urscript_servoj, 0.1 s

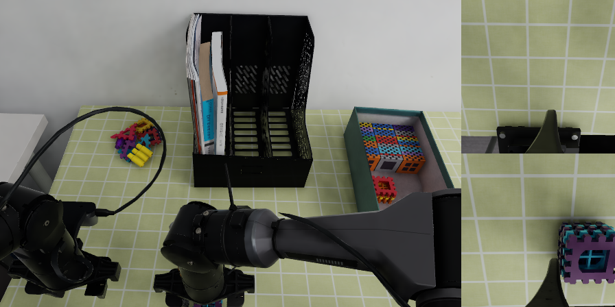R joints 72 117 -81 -1 61 72, 122 64 54, -1 -3 -100, -1 -100 3, 62. L joints -19 63 -28 -1 61 -17, 125 257 91, -2 1 -100, -1 -100 -1, 56. Camera -55 34 629, 65 -1 -76, 1 -100 1
servoj([1.2518, 2.0339, -1.4203, -0.0112, 1.0715, 1.2611]) # right
rq_move(96) # right
servoj([-0.3334, 1.1059, -0.4854, -0.0169, 1.0565, -0.2981]) # left
rq_move(111) # left

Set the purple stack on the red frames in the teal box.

servoj([1.2526, 2.0621, -1.3850, -0.0163, 0.9946, 1.2725]) # right
rq_move(95) # right
rq_move(113) # left
